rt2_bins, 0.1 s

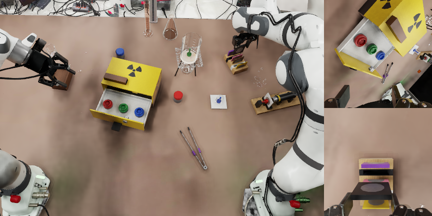R 670 -445 142, 0 0 -100, 37 -93 0, 60. L 371 341 272, -14 -75 -64, 54 -60 59, 65. Camera -198 -30 1184, 44 -1 -90, 2 -100 2

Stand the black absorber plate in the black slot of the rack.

0 130 127 124 134 131 129 197 128 128 128 128 128 128 69
